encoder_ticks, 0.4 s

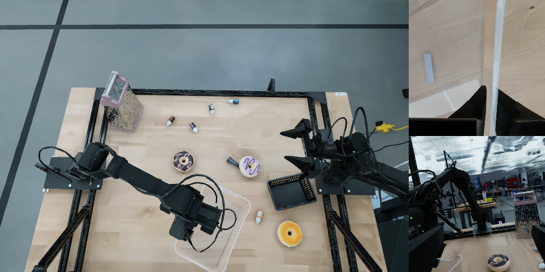R joints -22 0 1 12 -22 13, 30 -227 251, 2 98 21, 99 1 -15, 80. L joints -21 122 97 -60 0 93, -160 60 66, -4 -8 -100, 42 90 -8, 3. Camera -295 20 1034, 41 0 -91, 1 -100 0
1801,2052,2064,2186,1802,2200,80,1811,3432,3147,1371,2050,3107,3

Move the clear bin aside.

1801,2052,2064,2186,1802,2200,80,1810,3416,3228,1271,2050,3107,0
